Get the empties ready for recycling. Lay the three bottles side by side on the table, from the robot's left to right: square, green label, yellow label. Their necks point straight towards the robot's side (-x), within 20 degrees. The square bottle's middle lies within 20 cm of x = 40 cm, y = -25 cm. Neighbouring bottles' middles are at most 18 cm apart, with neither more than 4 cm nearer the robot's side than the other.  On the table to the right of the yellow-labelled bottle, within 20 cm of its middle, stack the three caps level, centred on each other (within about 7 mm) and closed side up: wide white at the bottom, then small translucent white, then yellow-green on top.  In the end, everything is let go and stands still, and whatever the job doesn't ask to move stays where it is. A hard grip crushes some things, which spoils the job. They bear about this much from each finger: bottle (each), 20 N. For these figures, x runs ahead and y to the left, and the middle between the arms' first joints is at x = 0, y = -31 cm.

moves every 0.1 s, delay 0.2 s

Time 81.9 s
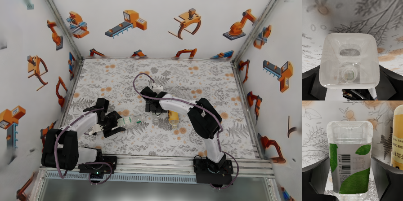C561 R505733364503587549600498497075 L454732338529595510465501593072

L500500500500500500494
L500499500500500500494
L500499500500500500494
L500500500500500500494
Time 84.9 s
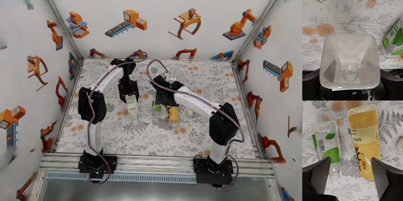C561 R520711363507588548599498488075 L470713367511599490598490516057

L493539490484508506500
L493528492488504505500
L495517494491504503500
L495512495493503503500
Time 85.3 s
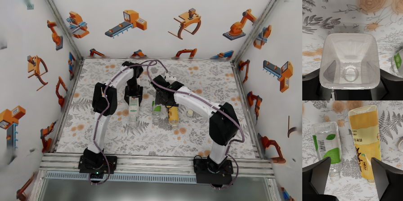C561 R520711364507587548599499488075 L472729369503597475600497501057

L495507495494503502500
L495504494495503502500
L495504494495503502500
L495504494495503502500
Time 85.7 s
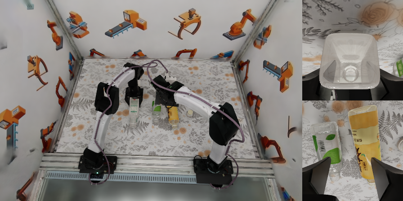C561 R520711364507587548599499488075 L472732369501596472600499500057

L495504494495503502500
L495504494495503502500
L495503494496503501500
L496502496497502501500
L497502496497501501500
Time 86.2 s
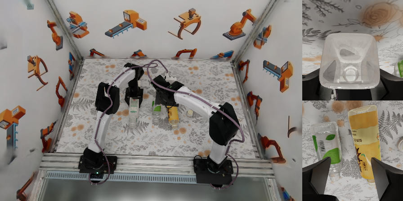C561 R520711364507587548599499488075 L471732369500596470600499499057

L497502496
L498502496
L498502497
L498502497
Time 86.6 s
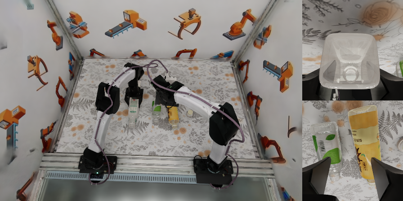C561 R520711364507587548599499488075 L471732368500595470600499497057

L499502498
L500502498
L500502498
L500502499
L500502499
L500502499500500500519
L500501499500500500519
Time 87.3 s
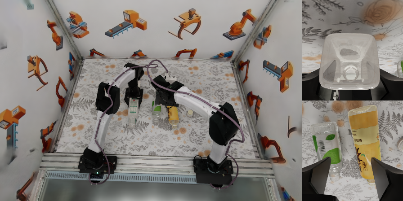C561 R520711364507587548599499488075 L471732368499595468600500497057

L500492500502500499511
L502480504506499497500
L503461505511500495500
L503443505515500493500
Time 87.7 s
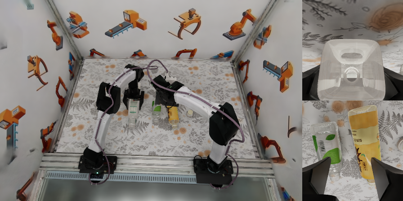C561 R520711364507587548599499488075 L470734366498594465600502497074

L504431508519500491500
L504425509521499490500
L504436507518500491500
L503450504513500493500
